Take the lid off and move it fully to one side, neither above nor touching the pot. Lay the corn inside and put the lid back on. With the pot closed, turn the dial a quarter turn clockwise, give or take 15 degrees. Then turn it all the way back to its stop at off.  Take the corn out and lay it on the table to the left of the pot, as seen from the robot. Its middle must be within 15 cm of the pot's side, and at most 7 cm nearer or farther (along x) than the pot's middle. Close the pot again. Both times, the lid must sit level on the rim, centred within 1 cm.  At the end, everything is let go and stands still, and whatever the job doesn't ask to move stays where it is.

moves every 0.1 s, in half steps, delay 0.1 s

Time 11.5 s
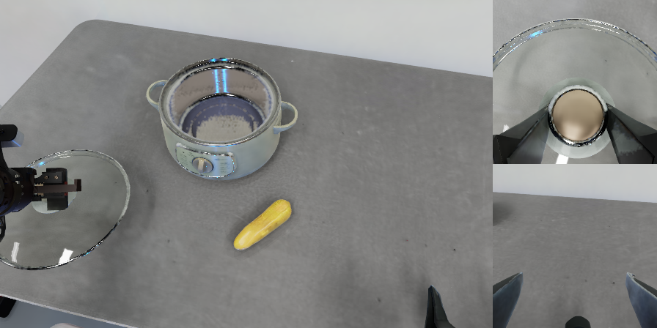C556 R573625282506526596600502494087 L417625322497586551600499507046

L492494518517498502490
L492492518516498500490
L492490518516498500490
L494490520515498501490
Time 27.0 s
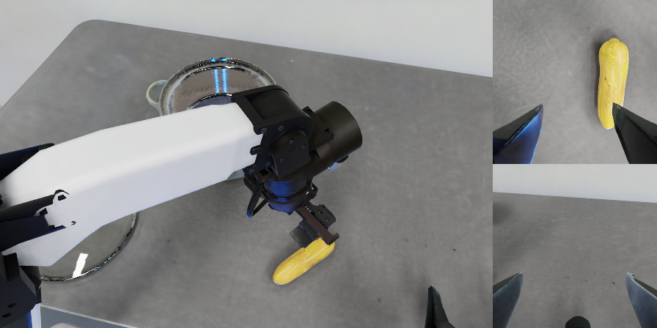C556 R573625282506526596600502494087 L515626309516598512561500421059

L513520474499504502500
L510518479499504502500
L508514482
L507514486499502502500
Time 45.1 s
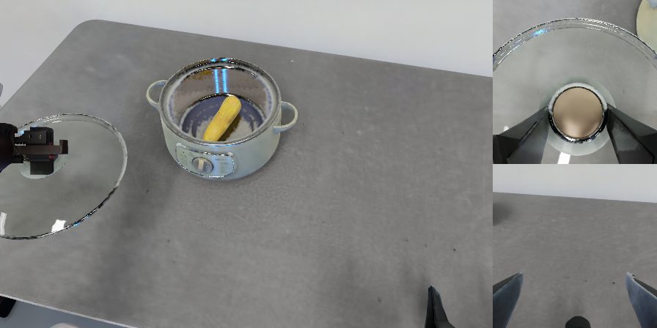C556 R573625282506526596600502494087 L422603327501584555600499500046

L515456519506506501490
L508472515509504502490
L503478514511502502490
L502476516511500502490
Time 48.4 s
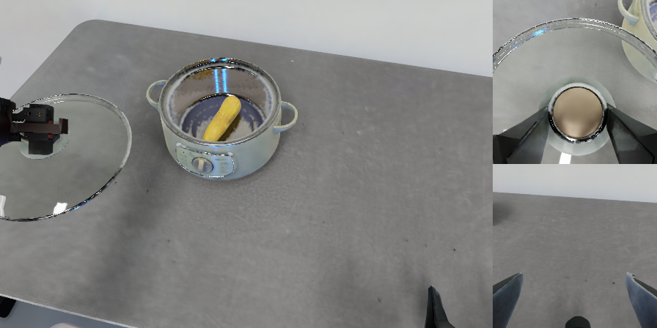C556 R573625282506526596600502494087 L425597330503583556600499496046

hold
hold
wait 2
R476502510500502500460 L523498517502506500490
R450504522502502500460 L547498532502510500490
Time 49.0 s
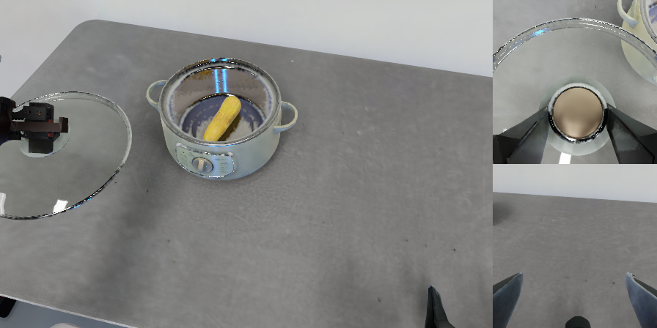C556 R572625282505526596600502494080 L425596330503582557600500495046

R445502527502508500461 L564498545501514498490
R450496530506514501480 L564500547500514498490
R448492531511514502492 L562500547500512500490
R468486522511512504500 L538502532500506500490
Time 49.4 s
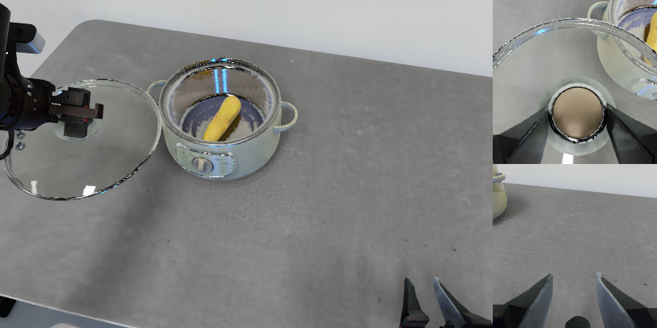C556 R559628287505529596600499495035 L437596338509582557599499485046

R466484522512510506500 L540502532500506500490
R449492526507508504500 L547500536500508500490
R435492531507508504500 L564502545500514500490
R460486522509508504500 L544502531500510498490
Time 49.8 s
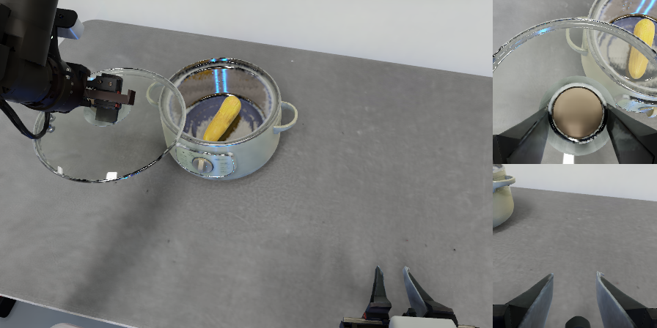C556 R549628291508527596600498492035 L446596344512582557598500479046

R462492521507508504500 L542502531500508500490
R448498524505506503500 L549502536499510502490
R435500530502506501500 L563504543498514500490
R461498519502506501500 L543506527498510499490
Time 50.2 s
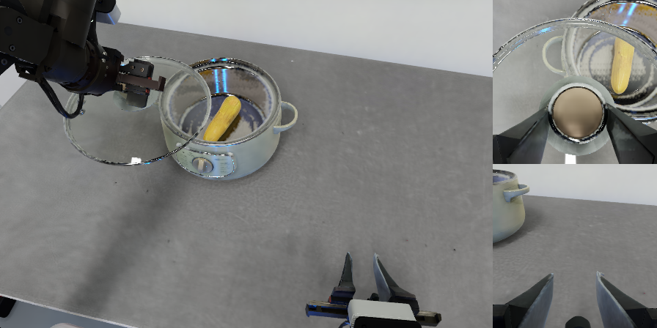C556 R539627296510524597599499490034 L456596351516581556596500472046

R463502519502506501500 L541506527500508500490
R450504522502506501500 L549504536499510502490
R435504528502506501500 L564504545499514502490
R459504518502506500500 L543506527498512500490
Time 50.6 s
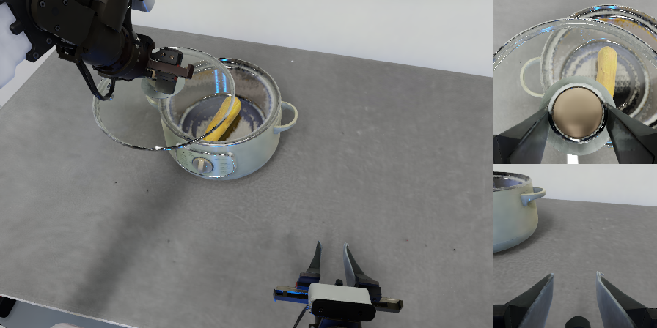C556 R528628300512523597599500488034 L466595358521581555594499466046

R461508517501506498500 L540508523498510500490
R450508522501506498500 L547508534499512502490
R438508527 L564508545499514502490
R461508517 L545510524496512501490
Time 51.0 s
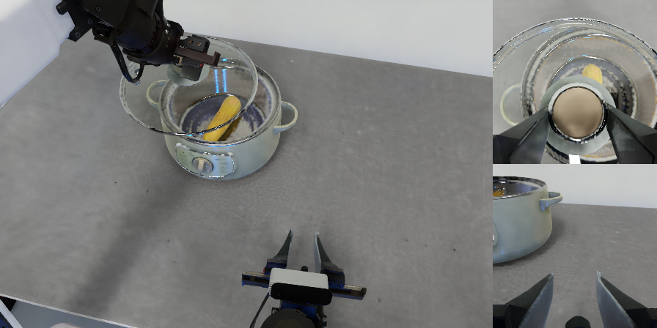C556 R518628305514521597599501486034 L475595365525580554591499459046

R461512517499506496500 L533518517496510501490
R450512522499508496500 L529526520497508503490
R436514525499506496500 L539530528499510502490
R462512515499504496500 L529524518499508502490
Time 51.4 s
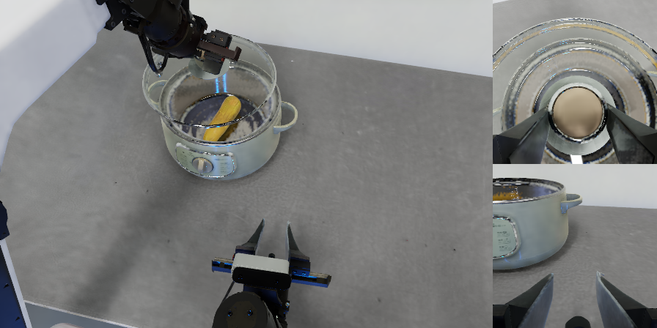C556 R507628310515521597599501484034 L483598370528581552589499454046

R464512514499506496500 L512528507
R450512522501506496500 L502538501
R435514528501506496500 L502550501
R460514515499504496500 L500532500
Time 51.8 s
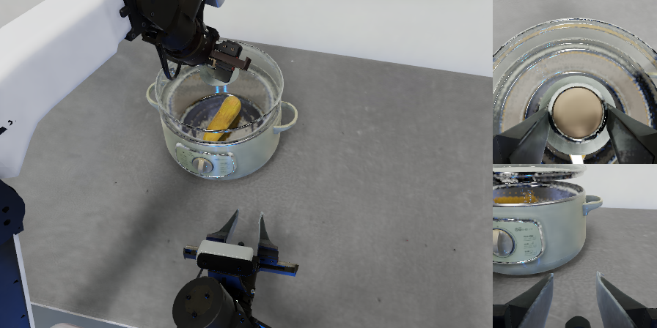C556 R496629314517520596598501482034 L486604372529581550588499452046

R462514515499504496500 L500514502
R450514522499506496500 L500510502
R436516527499506494500 L500516500
R462516515499504494500 L500514498
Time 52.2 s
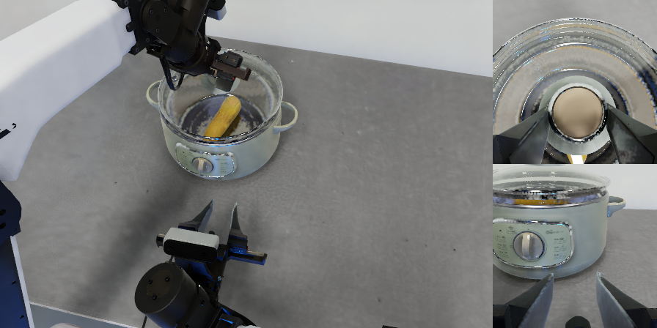C556 R486630319519519596598501480034 L486608372529581551588499452046

R473518517499504494500 L500512498
R471516523499506494500 L500512498
R469518526499504496500 L500514498
R478518521499504494500 L498512499
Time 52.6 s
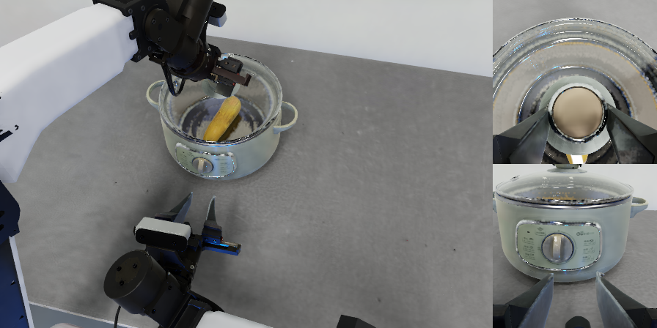C556 R477631323520519596598501479034 L486611372529581551588499452046

R487516515499504494500 L498506499
R497516515499504494500 L497506497
R504518518499504494500 L497506497
R506518519 L497506497
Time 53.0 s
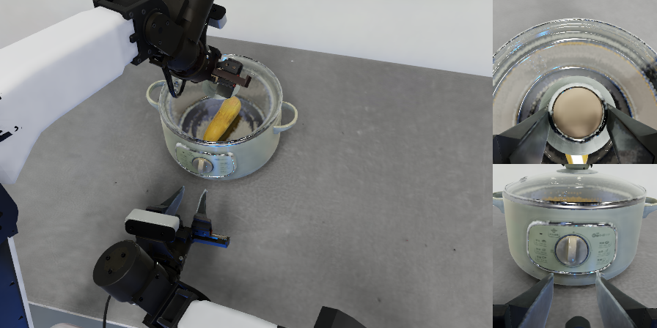C556 R474631326521519596598501478034 L486611372529581551587499452046

R506514517 L497506497
R501514514 L497506497
R501516514 L497506497
R501516514 L497506497
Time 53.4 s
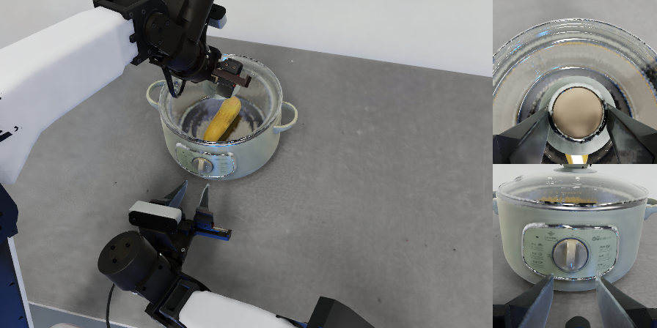C556 R475632329522518596597500477034 L486611372529581551587499452046

R502514510 L497506497498500500529
R501512504 L497506497498500500529
R498514500 L497508497496500501524
R498514500 L493526489491500504506
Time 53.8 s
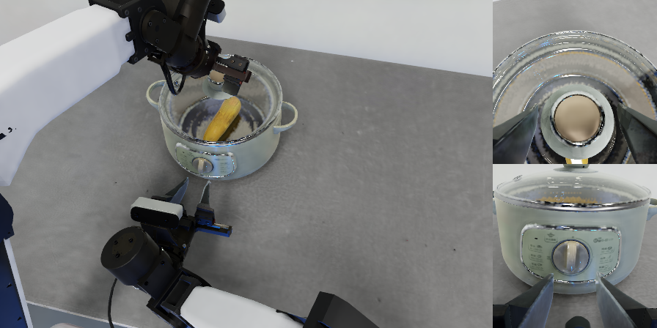C556 R475632330523518596597500477034 L487608373531578555587499451070

R500510500 L493530487489500507500
R500508500 L493530487489500507500
R500508500 L493532487487500507500
R500508500 L493532487487500505500
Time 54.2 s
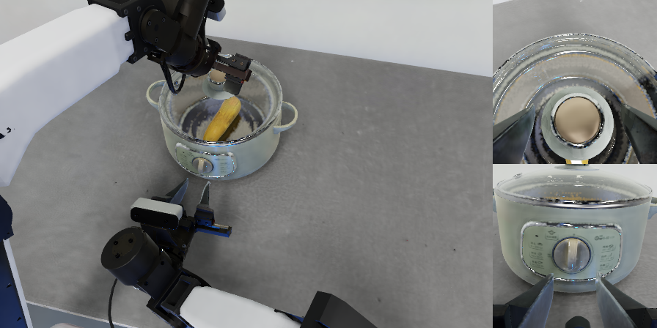C556 R475633330523518596597499477034 L487607373531578555587499451073

R500508500 L493532487489500505500
R500508500 L493534487487500507500
R500506500 L491534488487500507500
L493534487487500507500
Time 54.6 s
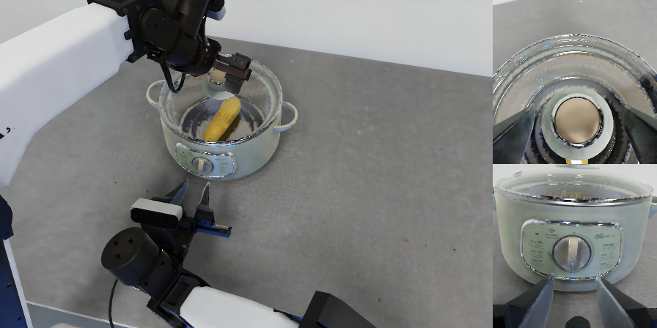C556 R475634330523518596597499477034 L487607373531578555587499451073

L493536487487500505500
L493536487487500505500
L493536487487500507500
L493536487487500507500
L491536488487500507500
L493536487487500505500
L493536487487500505500
L493536487487498505500
R501498512 L493536487489498505500
R501496520 L491536488489500507500
R503496524 L493534487487500507500
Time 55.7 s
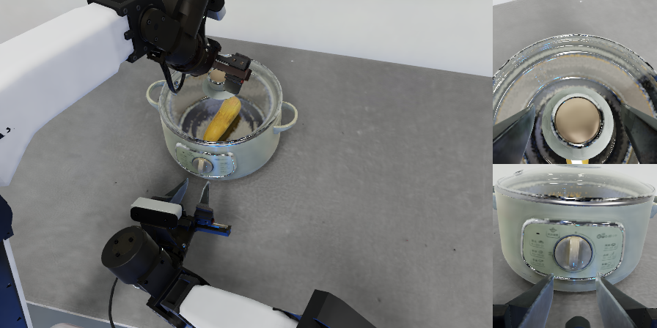C556 R475634332523519596597499477034 L487607373531578555587500451073

R502496516 L493530487489500505500
R501498512 L493532487489500505500
R501500512 L493534487487500505500
R501500512 L493532487489498505500
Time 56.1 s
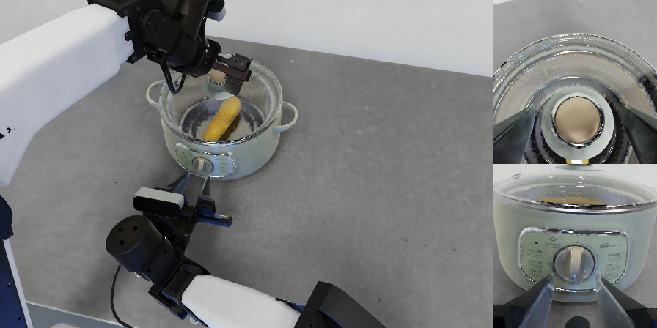C556 R475633335523519596597498477034 L487608373531578555587500451073

R501500512 L493530487489498505500
R501502514 L493530489489500507500
R503502512 L493530487487500505500
R502500508500502502465 L493532487487500505500
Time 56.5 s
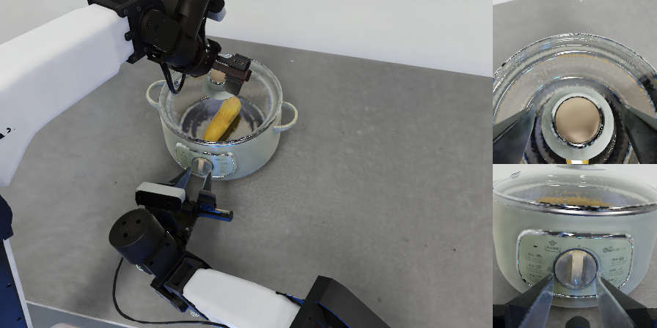C556 R476634337523519595597498477034 L487607373531577555587500451073

R499498502502500501465 L493534487487500505500
R500500498500500502480 L491536488487500507500
R501500498500500502483 L491534488487498507500
R501500498500500502483 L493534487487498505500
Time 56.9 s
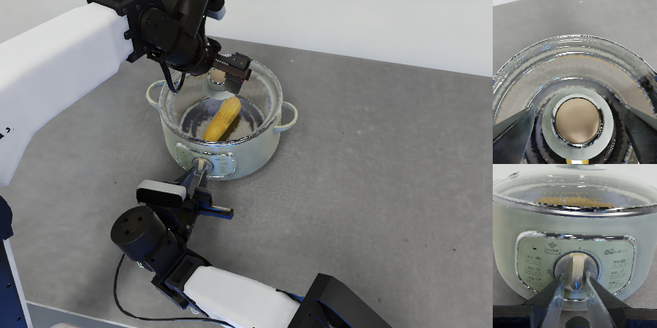C556 R476633338523519596597498477017 L487607373531577555587500451073

R501500498500500500483 L493534487487500505500
R502500500506506527490 L493536487487500505500
R500500498513510555490 L493536487487500507500
R501500498520516588490 L493534487487500505500
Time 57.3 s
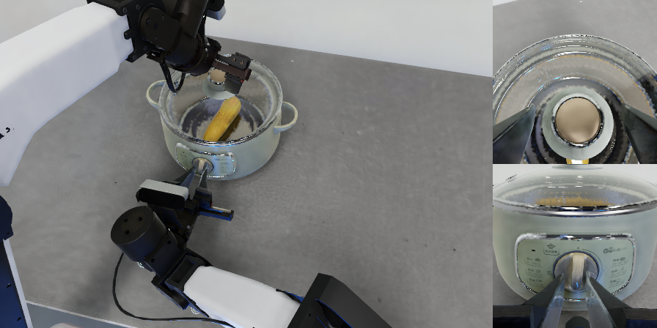C556 R476633338523519596597508475017 L487607373531578555587500451073

R502500500527520609490 L493536487487498505500
R502502500530524620490 L493536487487498505500
R503502497529524625490 L493536487487500507500
R505504497528524619490 L493536487487500507500
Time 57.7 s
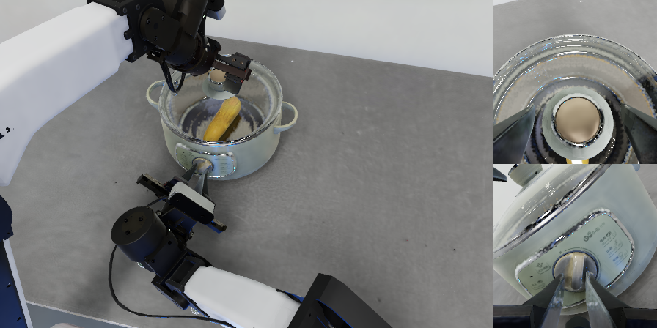C556 R475633338522518596567569472017 L487607373531578555587500451073

R505506497526522611490 L493536487487500505500
R505506497520516586490 L493534487487500505500
R505508497515512562490 L493534487489500505500
R505508497506508534490 L493534487489500505500
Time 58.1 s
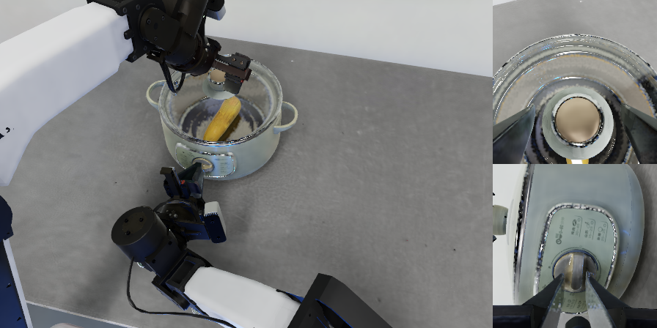C556 R475632338522517596508598480017 L487607373531578555587500451073

R505510497501504512490 L493534487487498505500
R503510497 L493532487487500505500
R503508497 L493532487487500507500
R503508497 L491534488487500507500
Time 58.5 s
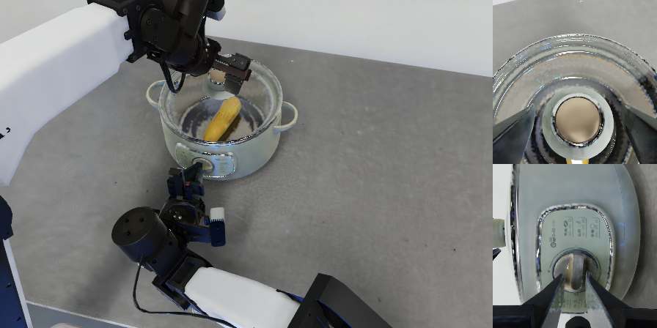C556 R475632338522517596496599483017 L487607373531578555587500451073

R503510497 L493534487489500505500
R503508497 L493536487487500505500
R503508497 L493536487487498505500
R503510497 L493534487487498505500
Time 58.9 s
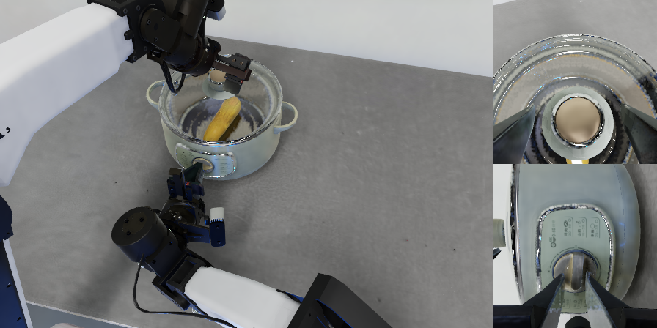C556 R475632338522517596496599483017 L487607373531578555587500451073

R503508497 L493534487487500507500
R503508497 L493534487489500507500
R503510497 L493534487489500505500
R503510497 L493534487487500505500
R503510497 L493532487487500505500
R503510497 L493532487487500505500
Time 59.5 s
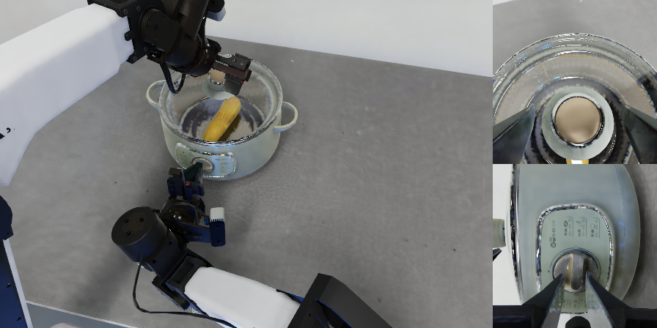C556 R475632338522517596496599483017 L487607373531578555587500451073

R503510497 L493534487487500505500
R503508497 L493534487487500507500
R503506497491496471490 L493536487487498507500
R503506497486492448490 L491538488485498508500
R503506497477486411490 L493542487485500508500
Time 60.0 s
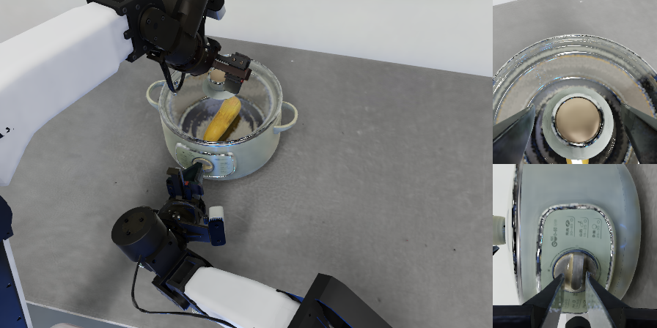C556 R475632338522517596504598481017 L487607373531578555587500451073

R504506499472482387490 L493544487483500508500
R504506499469478376490 L493544487483500508500
R504504499471478373490 L492544485483498508500
R504502499471478373490 L492542485483498508500
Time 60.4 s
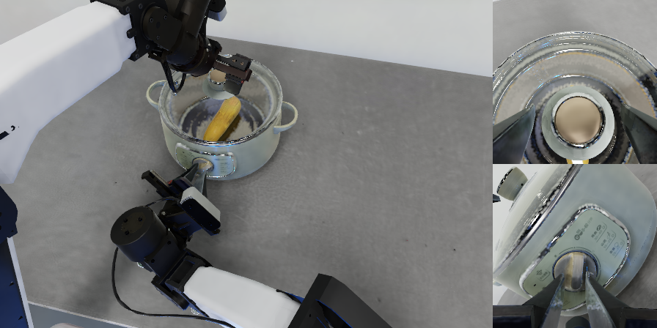C556 R475633338522518596565571472016 L487608373530579554587500451073

R504502499471480375490 L493542487483500508500
R504502499477484401490 L493542487483500508500
R502500500482486422490 L492544485483500508500
R502500501489492451490 L492542485485498508500
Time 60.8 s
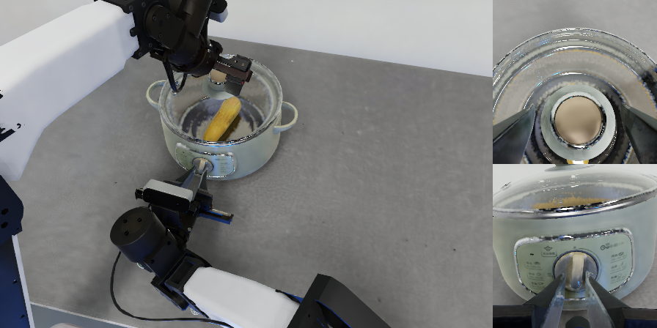C556 R476633338523519596597508475016 L487609373529580552587500451073

R500500502493494471490 L492542485485498508500
R500498502497498486518 L493540487485500508460
R500500502498498490519 L493540487485500508460
R500498502499498496515 L492536485487500505460
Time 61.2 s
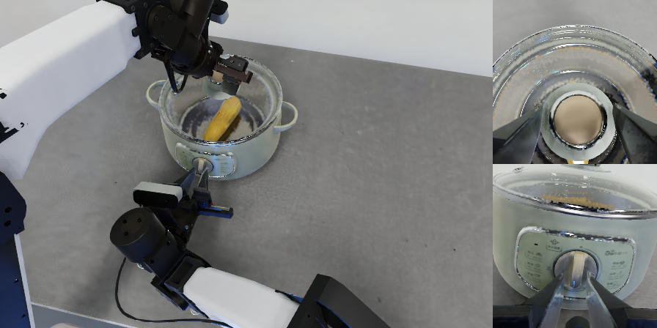C556 R476634338524519595597489478025 L487610373529581551587500451053

R499492502 L492536485487498505460
R497490503 L492536485487498505460
R497490503 L492536485487498507460
R497490503 L492536485487498505490
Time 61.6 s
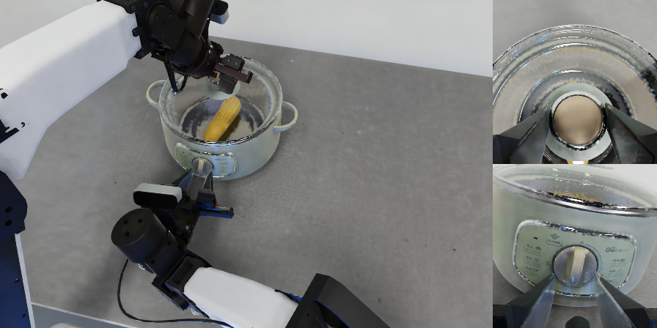C556 R476635338524519595597486479033 L487610373529581551587500451046

R494486481505500513500 L493508487489500505490
R489482461507502521500 L495482489491500504490
R511476450507500521500 L496456493495498503490
R537474448506498519500 L500434502
R540474468506498517500 L503448503501498498490
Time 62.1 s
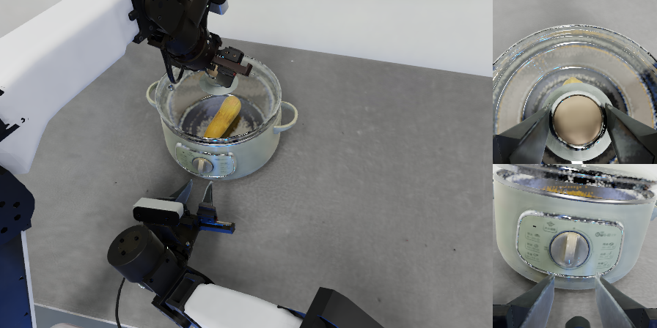C556 R478635330522520595598491480033 L486604372528583549587500451046

R544474477506496515500 L480476484498496499490
R553478473503492512500 L458492469494492501490
R560478474502492510500 L446482463498488500490
R556476475502490508500 L442478464502486500490
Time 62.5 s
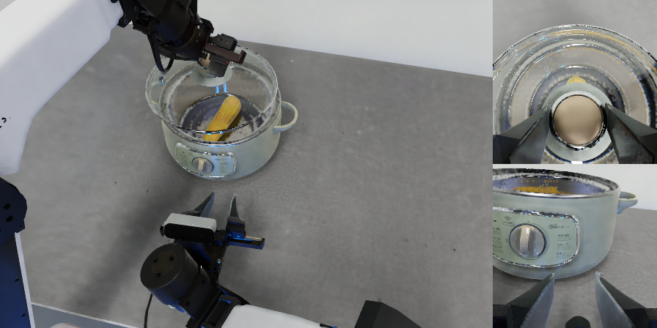C556 R489633324519522596598495482033 L482598369526583549588500453046

R555476473504490507500 L440490463501484498490
R557476472504490507500 L435502460501484498490
R535478484504492509500 L455502476502488500490
R534478486504492509500 L458496477502488500490
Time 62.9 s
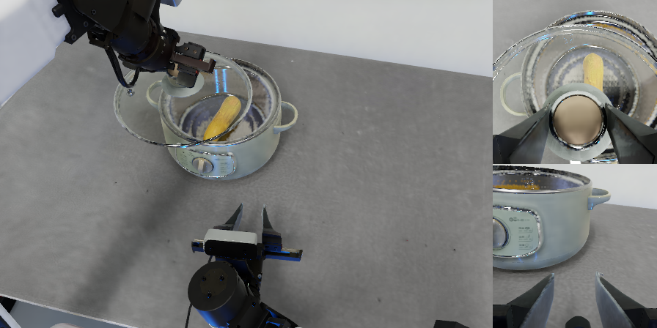C556 R501632318514523596599495487033 L471597361522583552592500461046

R544480477502492508500 L452498470501488498490
R557478472501492506500 L435500458500484498490
R537478483504494507500 L453498474502488500490
R535480484504492507500 L457498475502488500490
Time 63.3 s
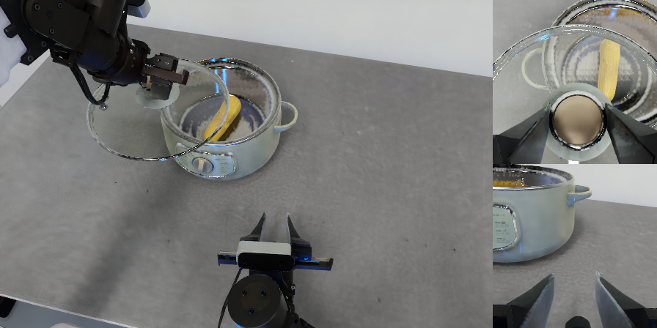C556 R510631313510525596600496491033 L461597355518583553595500468046

R546480477504490507500 L451500466501488498490
R558478474504490507500 L437502457500484498490
R535478484504492507500 L455500474500488500490
R533478484504492507500 L457502473500490500490
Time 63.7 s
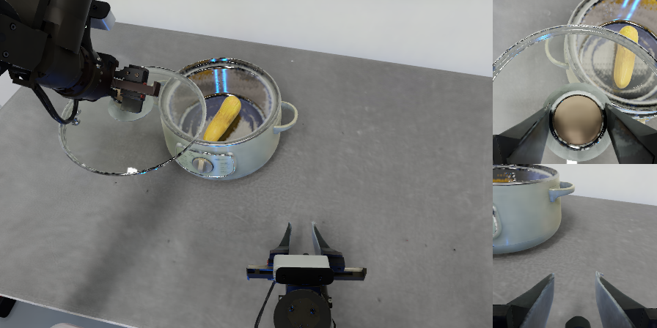C556 R520631309505526596600496496033 L451597348514582555597500475046

R544480477503492505500 L449504465500488498490
R555480473503492505500 L434502456500486500490
R535480482505492505500 L454500472500490500490
R522482489505492505500 L458506469498490500490
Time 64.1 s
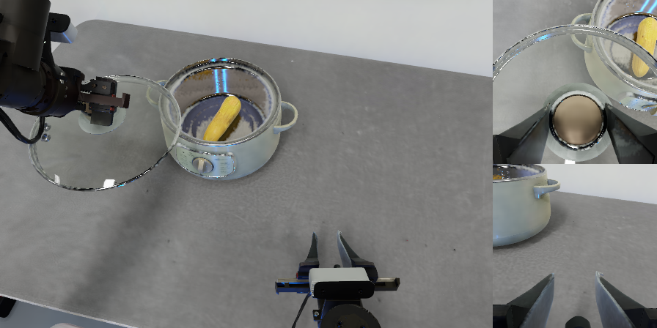C556 R530630304501527596600497500033 L441597342510581557599500483046

R520482489505494505500 L450512462498490499490
R526480488506494507500 L436512455498486500490
R517482492503496505500 L456508471498490500490
R503486497503496505500 L465524473498492500490
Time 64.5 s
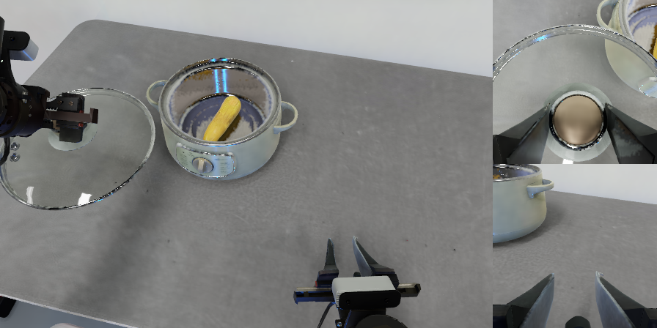C556 R535629302498527596600498502033 L431598335505582557600500491046

R496488501505498503500 L463540472500490498490
R496486501505498505500 L453548466500488500490
R499482502507500504500 L469528481502492500490
R497482503507500504500 L479536490502494500490
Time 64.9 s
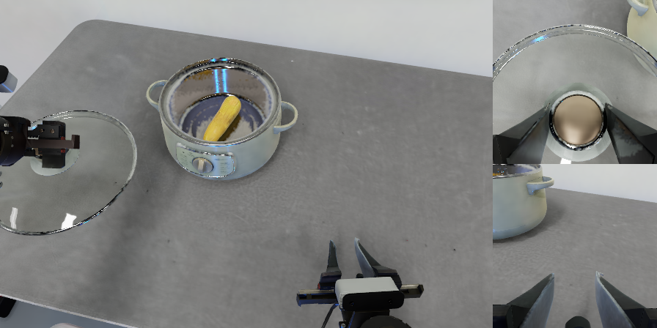C556 R535629301497528596600497503033 L424605329501583556600500498046

R497482503505500505500 L484552493503494497490
R499482502506500507500 L478568487502492500490
R499482502506500507500 L484544491502494500490
R499482502507500504500 L485538497504494499490
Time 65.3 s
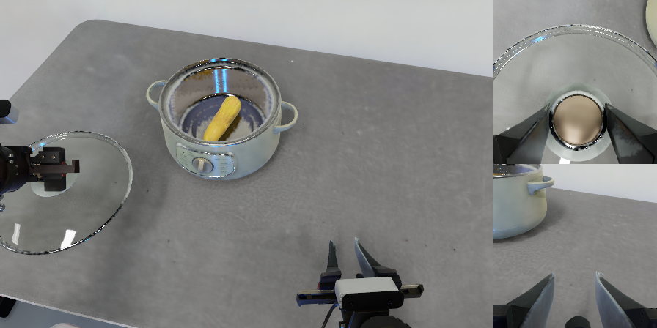C556 R535629301497529596600497504033 L420616326499583556600500502046

R497482503507500504500 L484542500504494499490
R497482503508500506500 L484550493502494500490
R499482502506500507500 L488542493502494500490
R499482502506500507500 L491526498
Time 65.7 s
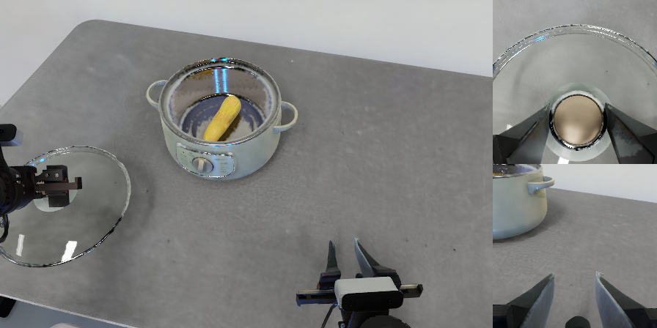C556 R535630301497528596600497504033 L417625324497583556600500506046

R499482502505500505500 L492520502
R498484500505500505500 L492516502502496500490
R497484503505500505500 L496516501
R497482503507500504500 L496514501
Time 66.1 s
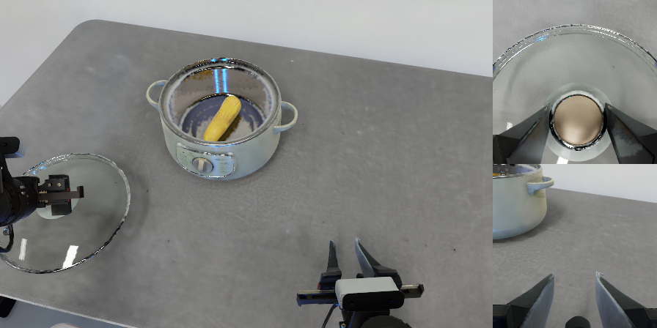C556 R535629301497529596600497504033 L416629323495582557600500508046

R499482502507500504500 L494516499
R499480502508500506500 L494514499
R499482502508500506500 L496514499502498500490
R499482502506500507500 L498510500
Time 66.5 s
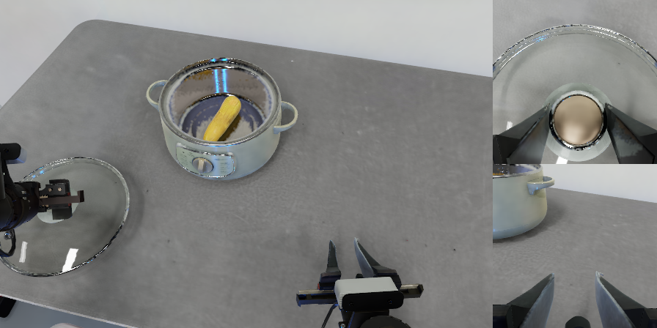C556 R535630301497529596600497504033 L415632323494582557600500509046

R499482502506500507500 L500504502
R499482502505500505500
R497482503505500505500
R497482503505500505500
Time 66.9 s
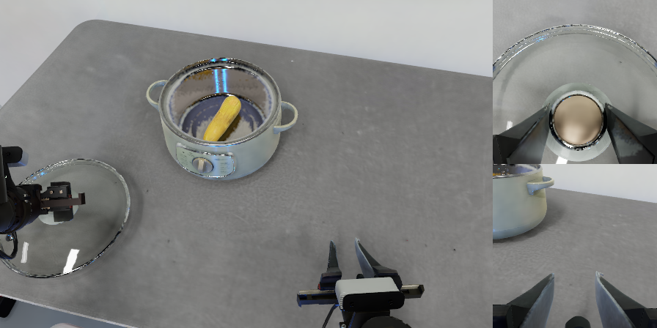C556 R535629301497529596600497504033 L414633322494582557600500509046

R497482503508500506500
R497482503508500506500
R497480503508500506500
R499482502507500504500
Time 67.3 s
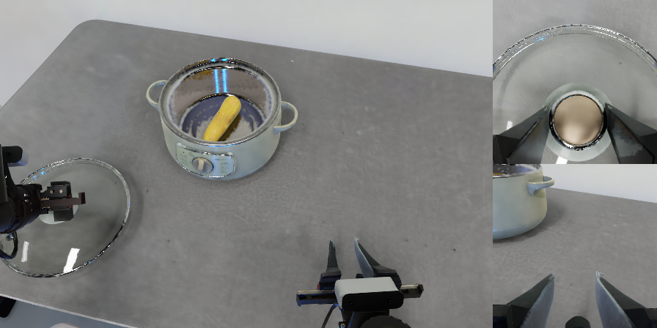C556 R535630301497529596600497504033 L415633323494582558600500510046

R499482502505500505500
R499482502506500507500
R499482502505500505500
R497482503507500504500
R497482503507500504500
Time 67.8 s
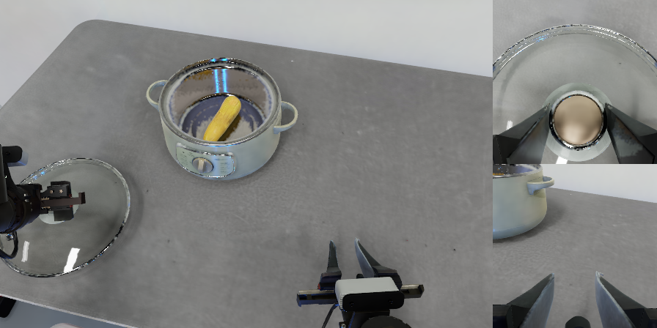C556 R535630301497529596600497504033 L415633323494581558600500510046

R499482502508500506500
R499480502508500506500
R499482502506500507500
R499482502506500507500
